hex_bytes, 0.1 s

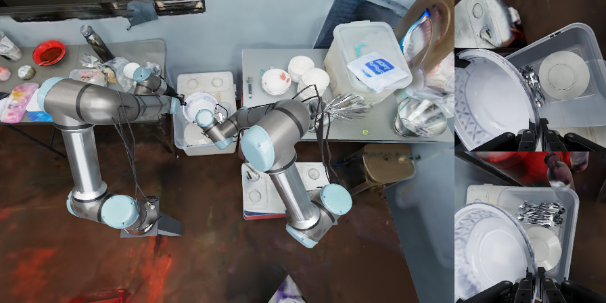R -135 1104 624, -12 90 42, 21 43 -88, 10. L -255 1098 747, 47 88 8, -86 44 26, 10. Camera 1076, -1 92 38, 100 1 0

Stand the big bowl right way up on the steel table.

8338007D481680A7FBFF97F47B57F27FA7E7808FF1
